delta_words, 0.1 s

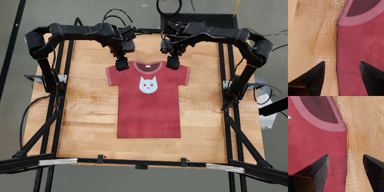R 148 835 426, -19 98 4, 23 0 97, 40. L -107 843 422, 16 99 4, 24 0 -97, 40. Camera 913, 1 97 25, 100 -1 0

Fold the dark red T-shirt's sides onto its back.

R left 3 down 12 away 1 tipaway 0 L right 5 down 9 away 3 tipaway 0 close 1
